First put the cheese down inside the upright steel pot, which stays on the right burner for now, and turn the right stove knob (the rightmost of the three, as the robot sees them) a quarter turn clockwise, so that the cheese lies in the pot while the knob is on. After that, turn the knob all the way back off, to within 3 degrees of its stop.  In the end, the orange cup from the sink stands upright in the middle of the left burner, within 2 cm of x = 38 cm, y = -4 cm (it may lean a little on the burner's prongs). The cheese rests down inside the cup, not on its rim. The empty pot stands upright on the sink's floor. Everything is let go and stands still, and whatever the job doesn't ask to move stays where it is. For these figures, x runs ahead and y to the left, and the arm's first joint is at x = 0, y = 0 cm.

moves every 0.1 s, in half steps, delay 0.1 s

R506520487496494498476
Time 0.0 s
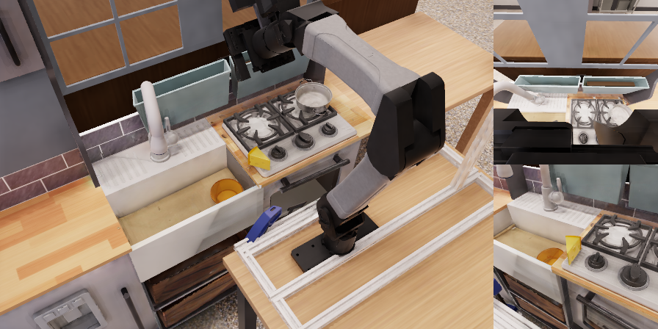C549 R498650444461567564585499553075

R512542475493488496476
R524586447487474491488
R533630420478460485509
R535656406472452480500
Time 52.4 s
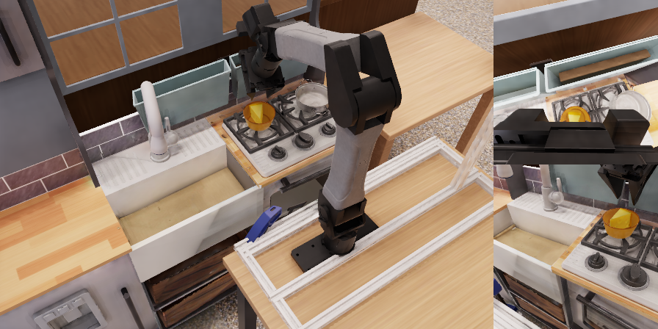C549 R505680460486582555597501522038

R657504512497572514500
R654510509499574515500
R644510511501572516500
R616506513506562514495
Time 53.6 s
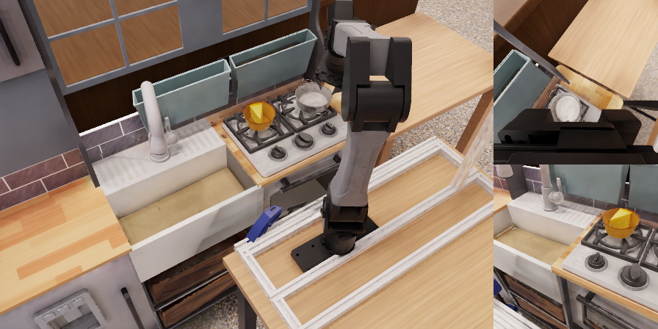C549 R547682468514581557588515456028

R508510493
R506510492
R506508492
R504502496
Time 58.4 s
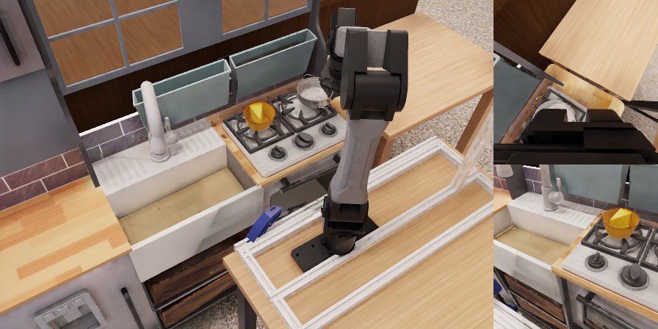C549 R550683471515582555589513456005

R403426412503438504496
R371460394498422504496
R353484378495410502496
R353492374495408502496
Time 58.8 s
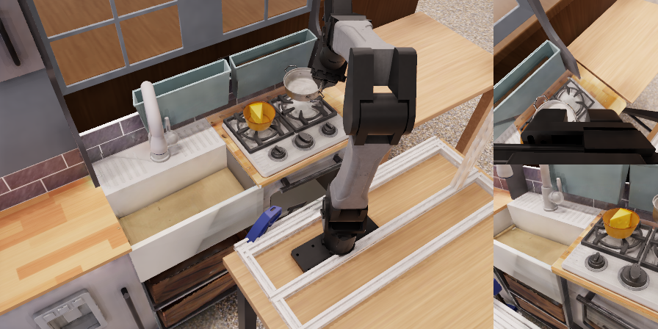C549 R535675458496581559598514487005

R358492381496412503496
R362494385498416504496
R363510393498426504496
R365526398499436502496
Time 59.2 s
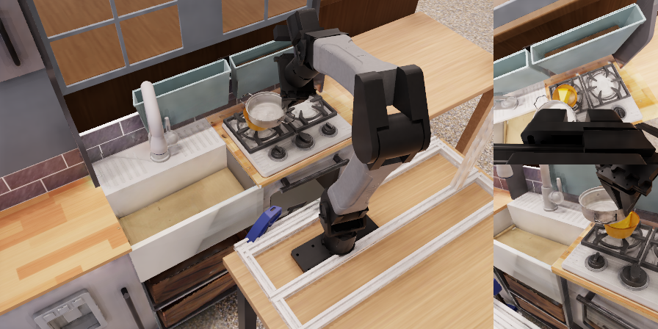C549 R512677442471582549594514531005

R370548411501452503496
R373556433505466507496
R376562457509482509496
R378566471509492509496
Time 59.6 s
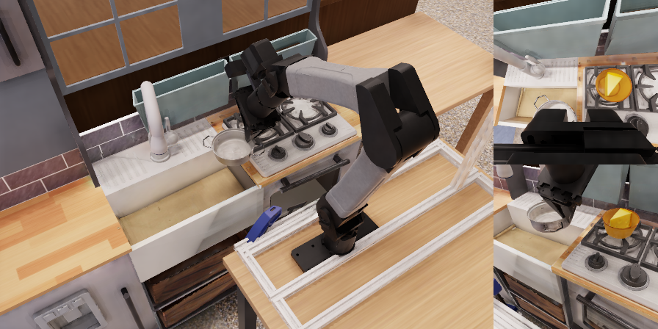C549 R492689426460585535581515557005

R390556484511498510496
R400542491512502512496
R420520503512506512496
R437510507512508512496
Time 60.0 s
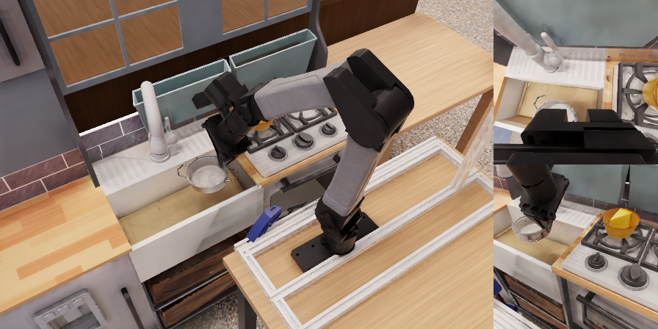C549 R478701420458585532577514562005

R459496511508508511496
R474488512506508510496
R484488510505508507496
R487488509504508506496
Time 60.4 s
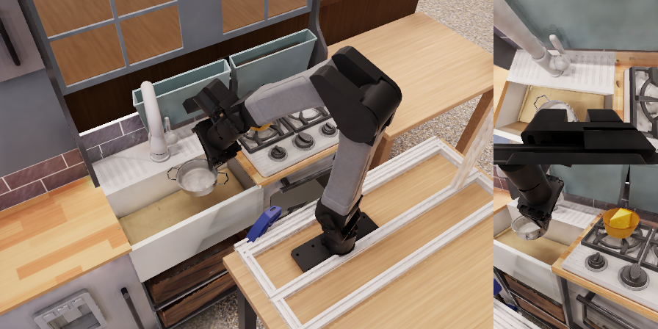C549 R475702420457583535577514562005

R488488507504508506496
R488490505504506506496
R489490504503504504496
R492492503
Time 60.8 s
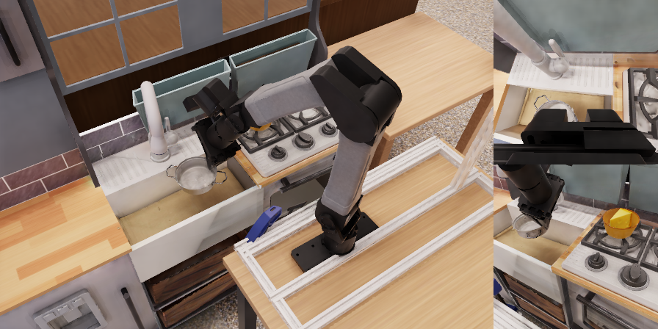C549 R474701421456582536578515560005

R495492502
R496494503
R496494503
R496494503
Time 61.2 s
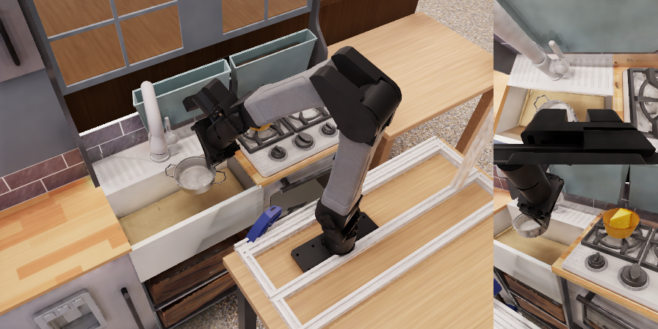C549 R474701421456582537579515560005

R496494503
R496494503
R496494503
R496494503
R497494501
R497496501
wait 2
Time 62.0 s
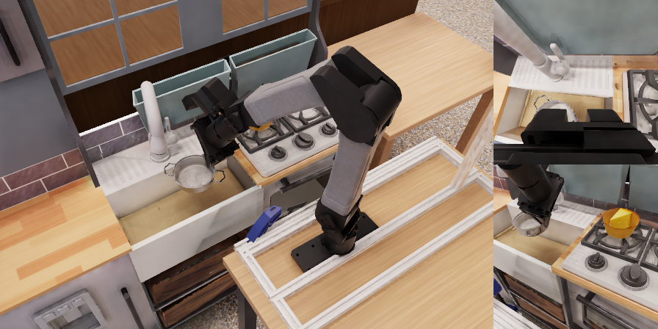C549 R473701422456582537579515560005

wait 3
R501526498
R499552497
R497588496
R501620494
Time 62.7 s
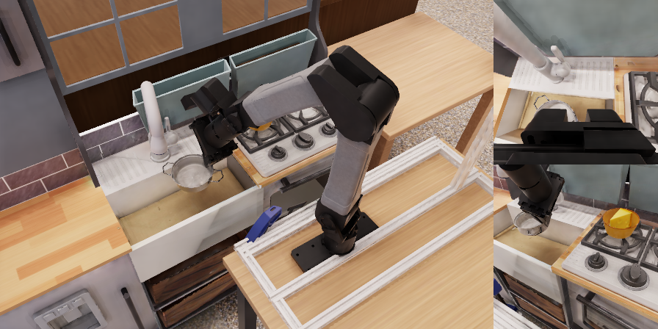C549 R472702422455581538578516560005

R506614492
R502590496
R494558504505502507496
R490546506506502510496
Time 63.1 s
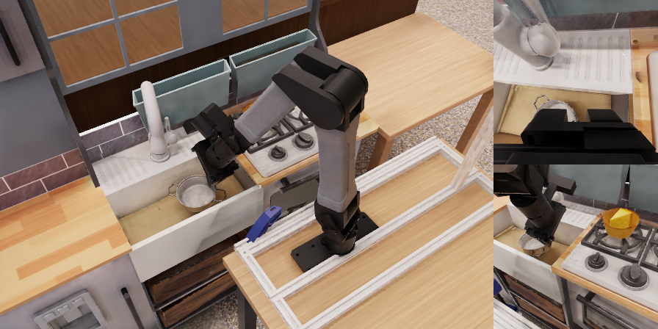C549 R473719421458584535579514560005

R499546502504502506496
R506550496
R510540494
R512528493
